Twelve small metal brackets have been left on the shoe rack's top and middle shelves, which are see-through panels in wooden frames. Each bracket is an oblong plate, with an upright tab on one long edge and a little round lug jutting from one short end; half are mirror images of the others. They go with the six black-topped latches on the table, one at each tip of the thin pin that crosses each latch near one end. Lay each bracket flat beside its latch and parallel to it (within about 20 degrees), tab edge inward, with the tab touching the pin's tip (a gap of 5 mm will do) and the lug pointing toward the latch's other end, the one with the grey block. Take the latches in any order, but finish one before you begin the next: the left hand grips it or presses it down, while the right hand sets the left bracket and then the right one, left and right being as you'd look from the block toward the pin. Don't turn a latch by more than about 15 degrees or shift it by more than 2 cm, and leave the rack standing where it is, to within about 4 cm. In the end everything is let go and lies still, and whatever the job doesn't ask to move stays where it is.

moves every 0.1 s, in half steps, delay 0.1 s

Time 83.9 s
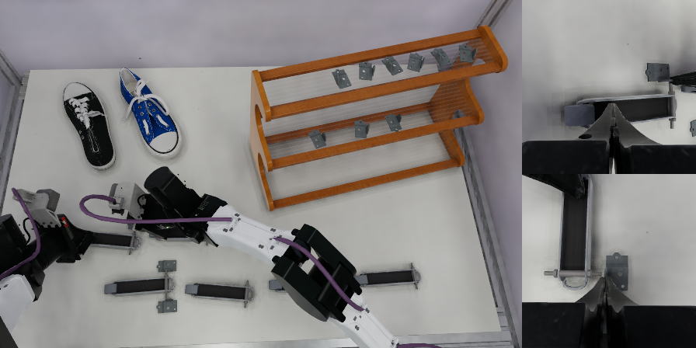C565 R438746328418557505508503600002 L416745325536557574590457490000

R504500498 L503518486490498499500
R504500498 L503518486490498499500
R504500498 L503518488490498499500
R504500498 L503518486490498499500
R504500498 L503518488490498499500
R504500498498500498514 L503518486490498499500
R504500498500500500511 L503518486490498499500
R502500498500500500509 L503518488490498499500
R496490504 L503518486490498499500
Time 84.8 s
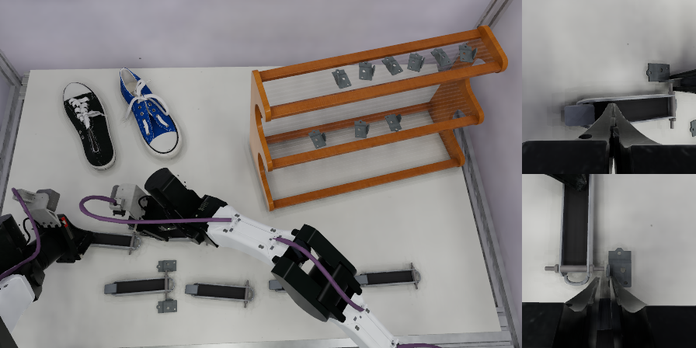C565 R439747327419559505509505599013 L416745325536557574590457490000

R494490506 L503518486490498499500
R494490506 L503518486490498499500
R504482508 L503518486490498499500
R515474511 L503518486490498499500
R522460509 L503518488490498499500
R525448511 L503518486490498499500
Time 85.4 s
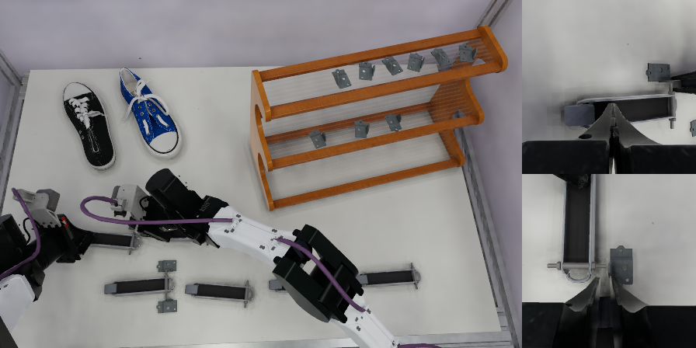C565 R440746326419559504509505599013 L416745325536557574590457490000

R537432518502508502506 L503518486490498499500
R549422525502512500506 L503518488490498499500
R576410542500526496505 L503518486490498499500
R595402557500536496500 L503518486490498499500
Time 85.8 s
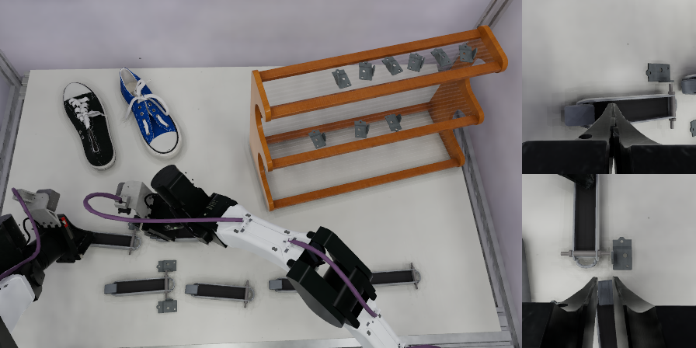C565 R445738326420559506511505599018 L416745325536557574590457490000

R613402564500544494500 L503518486490498499500
R625406565498548494500 L503518486490498499500
R629414559498550494500 L503518486490498499500
R633422553498550492500 L503518486490498499500
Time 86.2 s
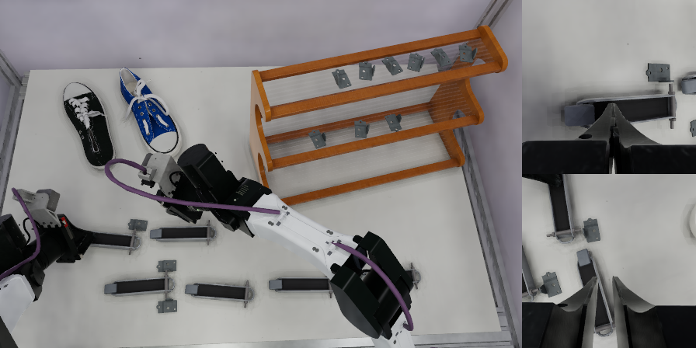C565 R460721334423560522530503595018 L416745325536557574590457490000

R636430547498550492500 L503518486490498499500
R638432546498550492500 L503518488490498499500
R640432544498552494500 L503518486490498499500
R640432544498552494500 L503518486490498499500
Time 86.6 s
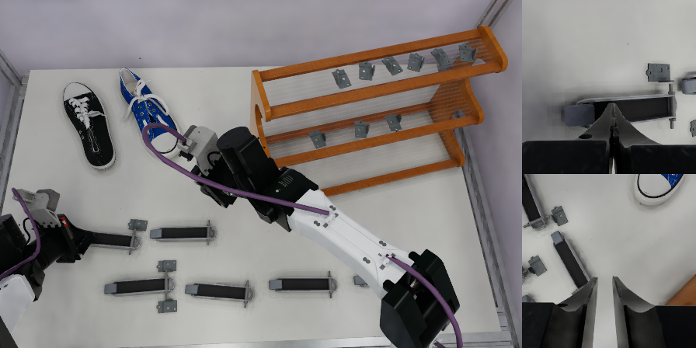C565 R479708340432561540552502586018 L416745325536557574590457490000

R638432546500552494500 L503518486490498499500
R638432546500552494500 L503518486490498499500
R638432548502552496500 L503518488490498499500
R637426550504552498500 L503518486490498499500
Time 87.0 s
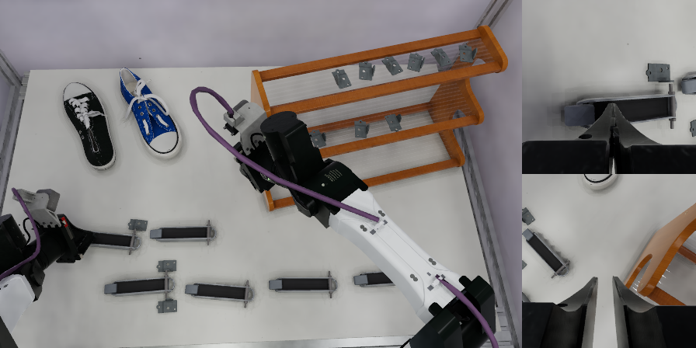C565 R500696346444561556570500571018 L416745325536557574590457490000

R622424549506548500500 L503518486490498499500
R606426546508542500500 L503518486490498499500
R592434541508538500500 L503518488490498499500
R568456534504528500500 L503518486490498499500
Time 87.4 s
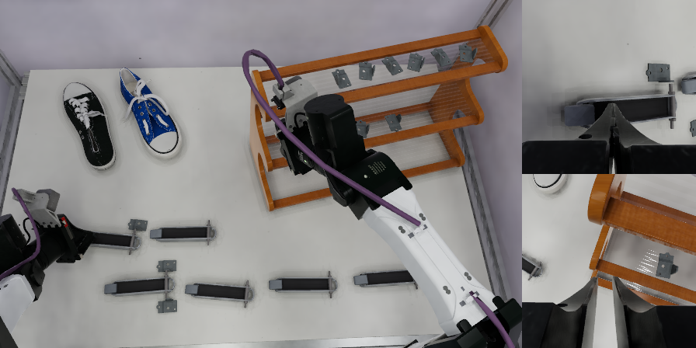C565 R518686352458560568585498553018 L416745325536557574590457490000

R568458534506528500500 L503518486490498499500
R572454536506528502500 L503518486490498499500
R586446543510534503500 L503518486490498499500
R574448540510530503500 L503518486490498499500
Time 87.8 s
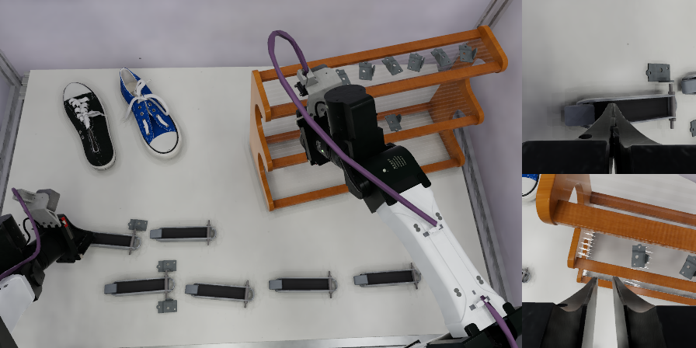C565 R527682355467560573590498543018 L416745325536557574590457490000

R572448542510530503500 L503518486490498499500
R572450544510530503500 L503518486490498499500
R581448551512532503500 L503518486490498499500
R569464548508528500500 L503518488490498499500
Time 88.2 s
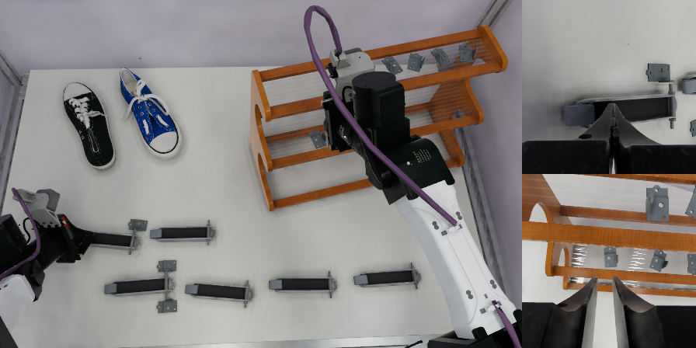C565 R537674359477556579595498530018 L416745325536557574590457490000

R571474552506530500500 L503518486490498499500
R571482558504530500500 L503518486490498499500
R578482568506534500500 L503518486490498499500
R569488560504528498500 L503518486490498499500
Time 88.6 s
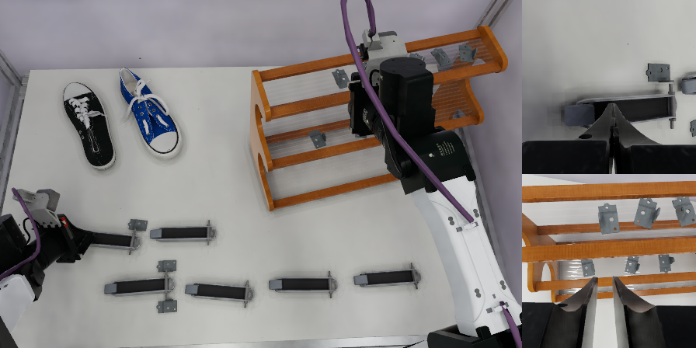C565 R548668364487552584599498517018 L416745325536557574590457490000

R573488560506530498500 L503518486490498499500
R573486562506530500500 L503518486490498499500
R582482569508534500500 L503518488490498499500
R571488562506528500500 L503518486490498499500
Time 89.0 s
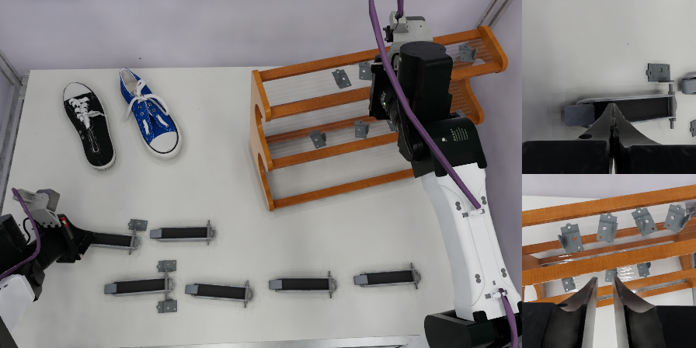C565 R557665371498550587600498504018 L416745325536557574590457490000

R577494562506530500500 L503518486490498499500
R577494560506530500500 L503518488490498499500
R580490566508532500500 L503518486490498499500
R571494558508526500500 L503518486490498499500
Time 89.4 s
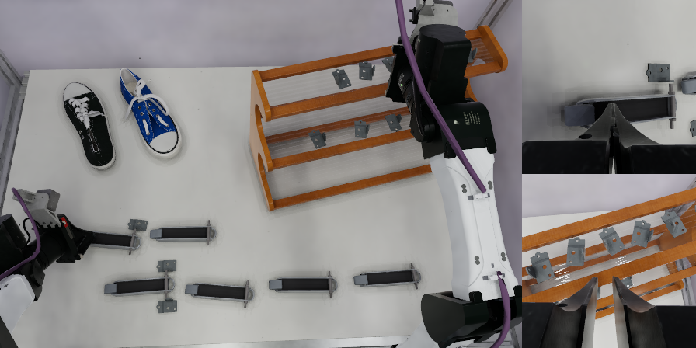C565 R567662378508547588600499491018 L416745325536557574590457490000

R565502550506524500500 L503518486490498499500
R556508543504520500500 L503518486490498499500
R552502545506520500500 L503518488490498499500
R548502545506518500500 L503518486490498499500
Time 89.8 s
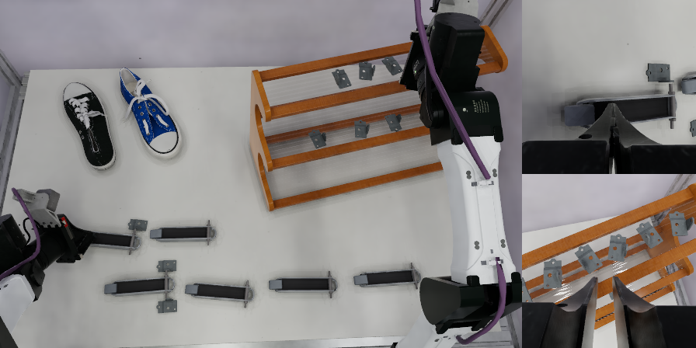C565 R575662383517545588598499482018 L416745325536557574590457490000

R544504540506516500500 L503518486490498499500
R534506534504512500500 L503518486490498499500
R532506532504510498500 L503518486490498499500
R530506534506510498500 L503518486490498499500
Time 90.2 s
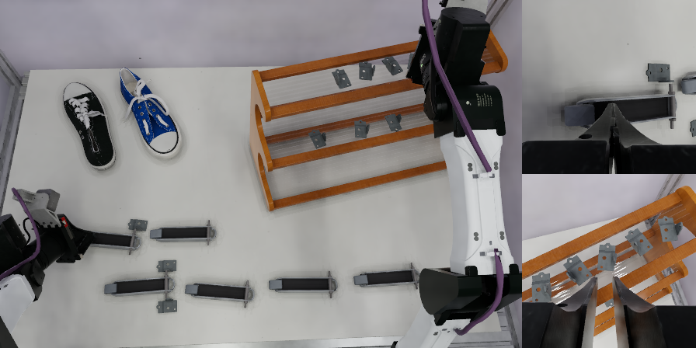C565 R579662385521544587597500477018 L416745325536557574590457490000

R530510536506510498500 L503518486490498499500
R532512538506510498500 L503518486490498499500
R532514540506510498500 L503518488490498499500
R528516538504510500500 L503518486490498499500
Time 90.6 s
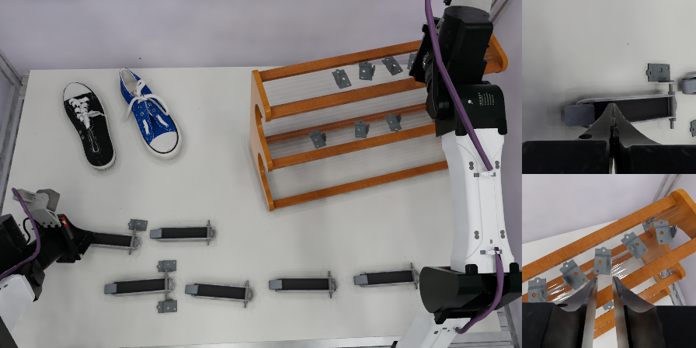C565 R580662386522543587597500475018 L416745325536557574590457490000

R522516533504508500500 L503518486490498499500
R520512531504508500500 L503518486490498499500
R518508529504506498500 L503518486490498499500
R519508527504506498500 L503518486490498499500
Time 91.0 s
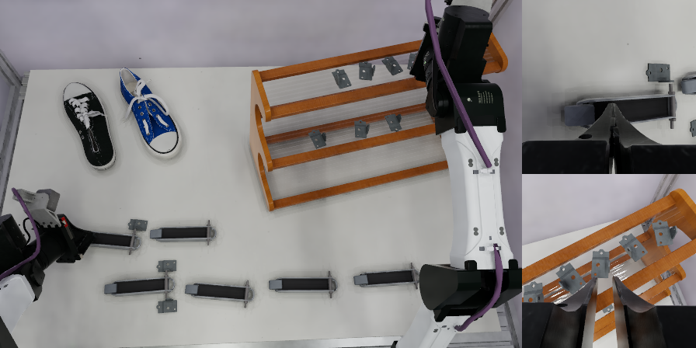C565 R581663387523543587597501474018 L416745325536557574590457490000

R517506525504506498500 L503518486490498499500
R511500517 L503518486490498499500
R506488506 L503518486490498499500
R502484500 L503518486490498499500
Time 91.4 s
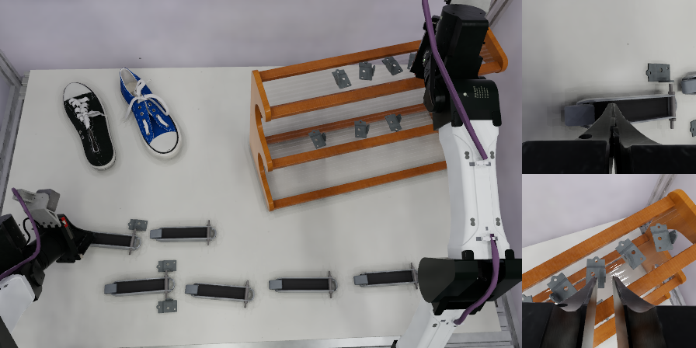C565 R583666391526543586596500472018 L416745325536557574590457490000

R500486498 L503518486490498499500
R498494496 L503518488490498499500
R498498496 L503518486490498499500
R498498496 L503518486490498499500
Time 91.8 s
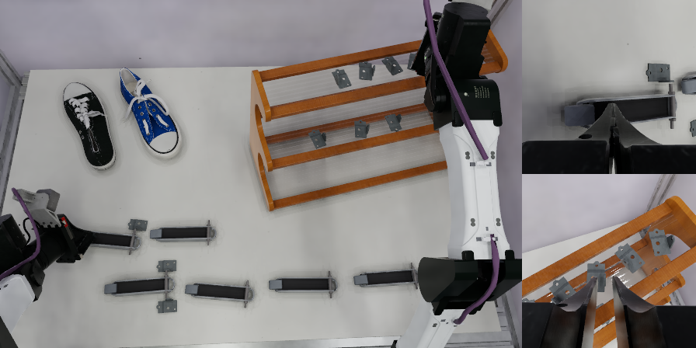C565 R584664391526541587596500471018 L416745325536557574590457490000

R498498496 L503518486490498499500
R500498496 L503518486490498499500
R498500496 L503518486490498499500
R498500496 L503518486490498499500
R498500496 L503518486490498499500
R500500496 L503518486490498499500
R500500496 L503518486490498499500
R500500496 L503518486490498499500
R500514506502500500500 L503518486490498499500
R501522512504502500500 L503518488490498499500
R501526516 L503518486490498499500
R501524512 L503518486490498499500
